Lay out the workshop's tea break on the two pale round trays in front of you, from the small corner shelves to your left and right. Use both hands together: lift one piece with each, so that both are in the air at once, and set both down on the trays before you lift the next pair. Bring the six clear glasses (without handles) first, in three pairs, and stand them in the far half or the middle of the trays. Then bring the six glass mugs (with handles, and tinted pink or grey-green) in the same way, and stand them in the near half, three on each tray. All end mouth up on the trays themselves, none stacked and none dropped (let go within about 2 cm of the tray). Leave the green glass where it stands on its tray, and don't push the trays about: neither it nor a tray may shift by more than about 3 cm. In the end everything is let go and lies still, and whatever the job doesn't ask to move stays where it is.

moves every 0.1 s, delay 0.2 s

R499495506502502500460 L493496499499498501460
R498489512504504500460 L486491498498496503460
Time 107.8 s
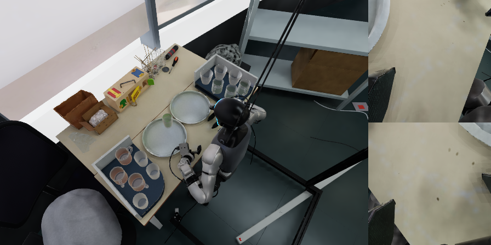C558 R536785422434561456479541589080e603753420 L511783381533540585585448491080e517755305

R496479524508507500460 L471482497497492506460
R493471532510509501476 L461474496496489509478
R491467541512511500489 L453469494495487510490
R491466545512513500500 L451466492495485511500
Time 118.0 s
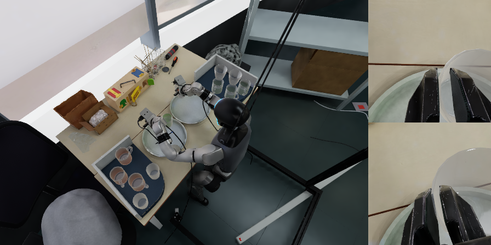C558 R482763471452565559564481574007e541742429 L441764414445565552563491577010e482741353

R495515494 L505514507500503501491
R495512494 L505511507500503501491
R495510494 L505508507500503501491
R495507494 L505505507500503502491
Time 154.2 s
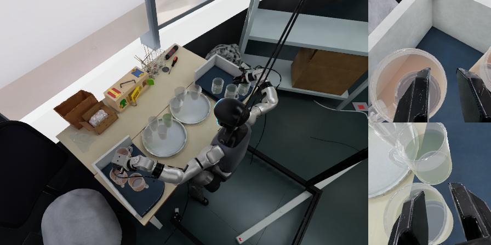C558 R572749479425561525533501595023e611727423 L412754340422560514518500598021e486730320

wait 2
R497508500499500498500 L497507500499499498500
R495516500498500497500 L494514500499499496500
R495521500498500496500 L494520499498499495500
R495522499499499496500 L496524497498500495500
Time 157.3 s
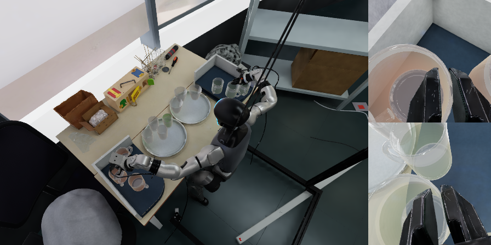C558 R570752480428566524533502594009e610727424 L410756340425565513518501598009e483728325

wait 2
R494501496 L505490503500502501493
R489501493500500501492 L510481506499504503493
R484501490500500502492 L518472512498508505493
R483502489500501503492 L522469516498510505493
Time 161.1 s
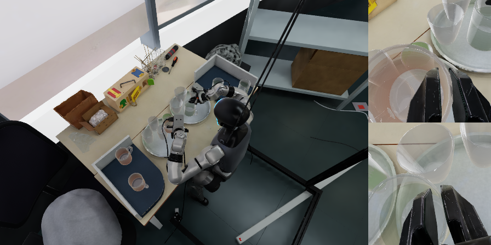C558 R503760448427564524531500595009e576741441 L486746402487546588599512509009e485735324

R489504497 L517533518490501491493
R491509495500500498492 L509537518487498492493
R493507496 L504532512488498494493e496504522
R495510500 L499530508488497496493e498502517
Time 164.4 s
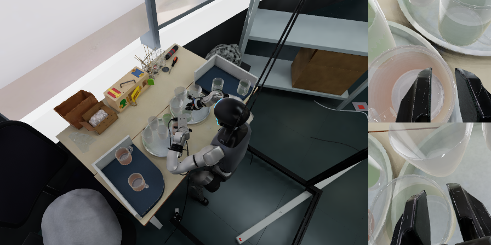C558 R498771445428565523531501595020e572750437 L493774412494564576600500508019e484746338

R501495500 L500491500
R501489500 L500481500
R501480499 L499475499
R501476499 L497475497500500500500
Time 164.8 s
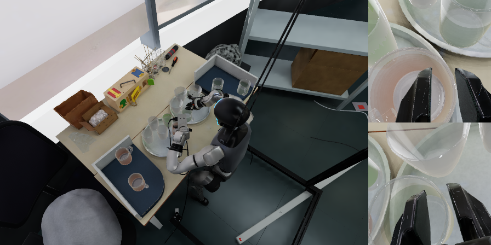C558 R498770445428565524532500595020e571750437 L492772413493564577600500508019e483745339

R504477503 L483480493501497501500
R508481508500500501500 L471484490502495502500
R507490508 L476490492502496501500
R509491510501501501500 L473492491501494501506
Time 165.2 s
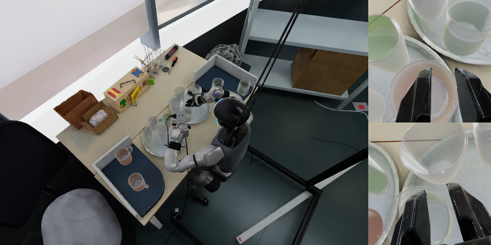C558 R499761447428565525532499595020e571746439 L488763411490563577599502511019e482740337

R513492512501501501500 L468493488501491500506
R518490517502502502500e514499499 L460492485501488501500
R512492511e508503498 L472493490501492500500
R514491515502503502500 L472492489501491500500
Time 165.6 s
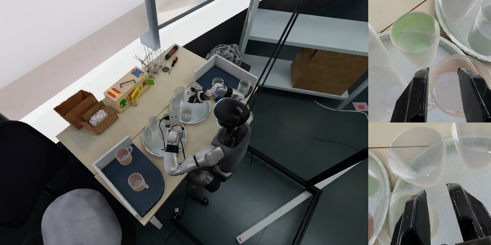C558 R504759451427564526533499594020e575744440 L477761406483562576598503520024e482737332

R518491518502504501500 L467493485500489499500e502499492
R523491522502506500500 L461492481500486499500e503499491
R515492516501504501500 L471493487501490499500
R516493515500504501500 L471493485501489500500
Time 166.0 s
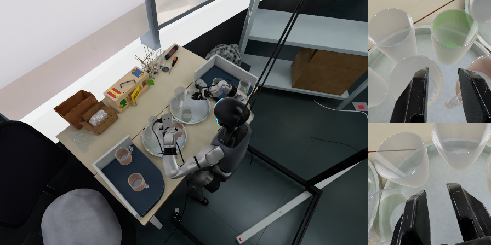C558 R510756457428562531538497593020e580743439 L467759402474562574595501532024e483735329

R520493518500506501500 L467493482500487499500
R526492523501508500500 L461492478500485499500
R517494516500505500500 L473494485500489499500
R517493516500505500500 L473494484501489500500
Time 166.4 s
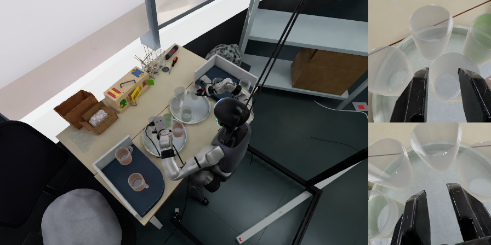C558 R517754462429561535543497590020e585741439 L457757396465562570589500545024e483734327

R521494519500507500500 L469494481501488499500
R527493523500509500500 L462492476502485499500
R519494517500506501500 L472494483501489500500
R519494517500506501500 L473493482502489501500e500500499
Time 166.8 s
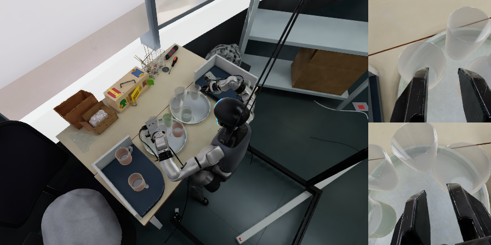C558 R523752468432562539548498587020e589739438 L447756390457562565582498557024e484733325

R522494519500507501500 L469492479502488501500e500500499
R527494523500509500500 L464492473502486501500
R520494518501507500500 L473495479500490501500
R520495517500507500500 L474494478501490501500
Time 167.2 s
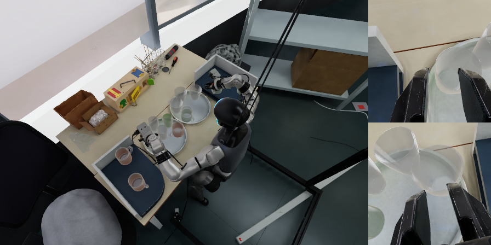C558 R530750473434561544554499584020e593737436 L437754384448561560574497567024e484732325

R524496519500508500500 L471493475502489502500
R529497522500510500500 L467494469502487502500
R521496517500507500500 L475495477501490502500
R520497516500507501500 L477497476500490502500
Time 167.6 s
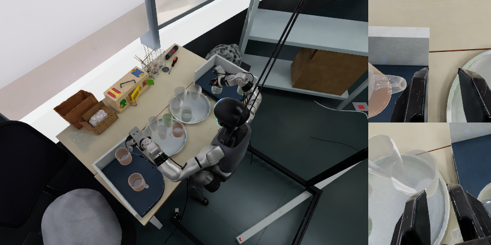C558 R538749479438561549561499579020e596736435 L428753376440559554565496576024e484731324

R524499518500508500500 L475497472501490502500
R528500520500509500500e510494494 L471497466501489503500
R520498516500507501500 L478497474501491503500
R516497514501506501500 L481498476500492503500
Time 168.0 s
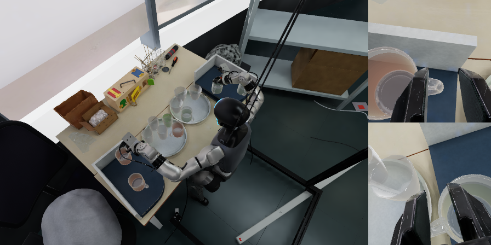C558 R545749484442562553567500574020e599735434 L420753368434558548556496583024e484730324

R514499512500505501500 L483498477500493502500
R516501512500505500500 L484500476500493502500
R514500511500505500500 L486499479500494502500
R512500509500504500500 L489498483500496502500
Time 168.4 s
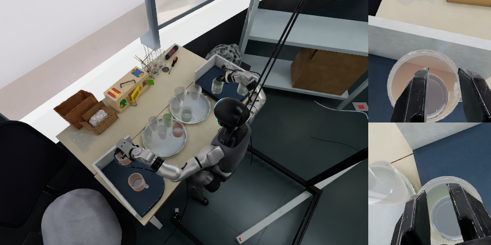C558 R549749487443561555570501571020e600734433 L415753362429556543550496587024e484730324

R511500508500503499500 L491499484499496502500
R510500507501503499500 L493499487499497502500
R509500506501503499500 L494499488499497502500
R508501505500503500500 L494500488499497501500
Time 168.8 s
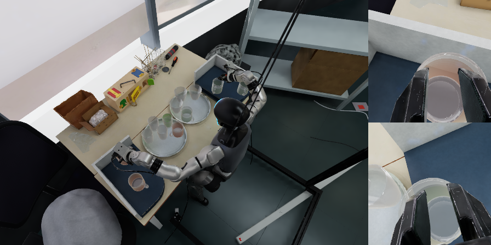C558 R553749489445561557573502568020e601734432 L411753357426554541546496589024e484730324

R508502505 L494500488499497501500
R508502506500503500500 L494500488499497501500
R507502505 L496499492
R505501503 L498498494
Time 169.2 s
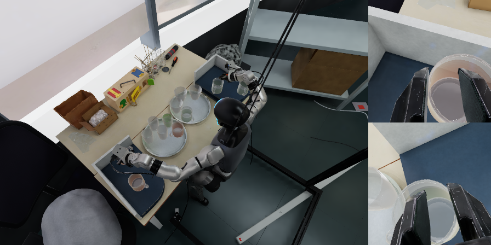C558 R554750490446561558574502567020e601734432 L410753354425554538543496590024e484730324

R504501502 L499498497
R504501502 L499498497
R503501502 L499498497
R503501502 L499498497
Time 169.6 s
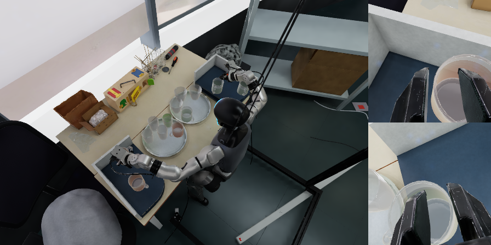C558 R555749491446561558575502567020e601734432 L409753353424553538543496590024e484729324

R503500502 L499498497
R502500501 L499499498
hold
hold
hold
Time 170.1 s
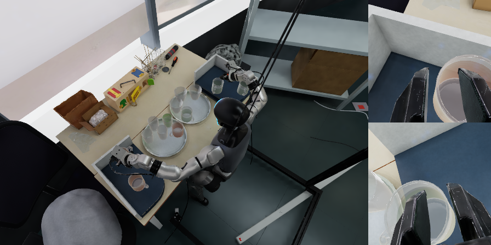C558 R555750491447561559575502566020e601734432 L409753353424553537542497591024e484729324

hold
R499507502498500498500 L498507502499500499500
R497515503497500497500 L495514504499500497500
R497522503496500496500 L494520504498500496500
R498525502496500497500 L495524501497500495500
R499521501497500498500 L497520499497500497500
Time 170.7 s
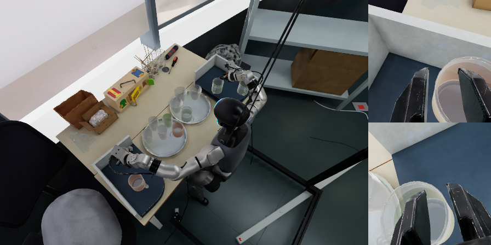C558 R555753492449563558575501566020e601734432 L408756354425555538543496590024e483730326

R499516500 L499514499
R499508500500499500480 L500507500499500500476
R499504499500499500480 L501505501500500499476
R499502499500500500491 L501504502500500499489
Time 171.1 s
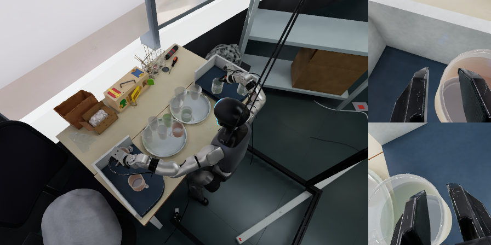C558 R555758493450566556575501566015e600735433 L407760354426557536542497591018e482731329

R499503499499500500491 L501504502500500499491
R500503499499500500491 L501504502500500499491
R499503499 L501504502500500499491
R500497499 L501498502
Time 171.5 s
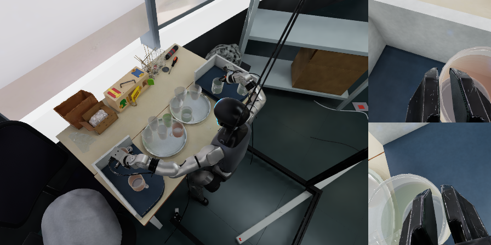C558 R554758493449565556575501566010e600735433 L407761354426557536542497591010e482731329

R500492499 L501493502
R500485499 L502486502
R499477500 L500479501
R497480501 L499483499
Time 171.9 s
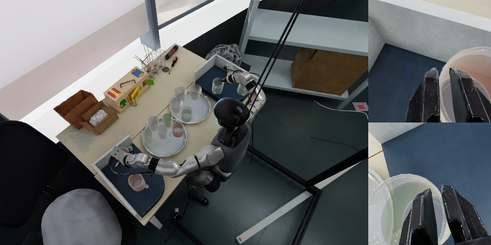C558 R555758492451567555575501566010e600734433 L407760354427559536542497591010e482730329

R497488500 L499491499
R497494500 L500497498
R497493500 L500496499
R497493501 L499495500
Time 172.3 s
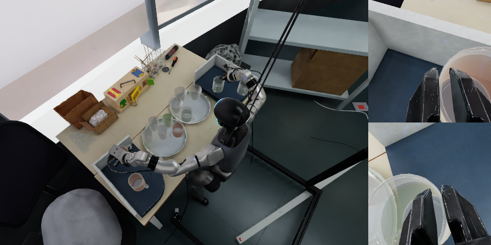C558 R555754492451567555575501566010e599732433 L407756354427559535542497591010e482728330

R497493501 L499495501
R498495501 L499496501
R499496500 L500498501
R499497501 L500498500
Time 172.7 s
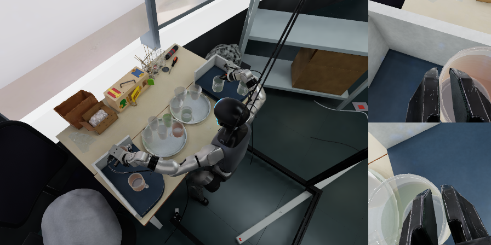C558 R555753492450567556575501566010e599732434 L407756354427559535542497591010e482728330

R500499500
hold
hold
hold
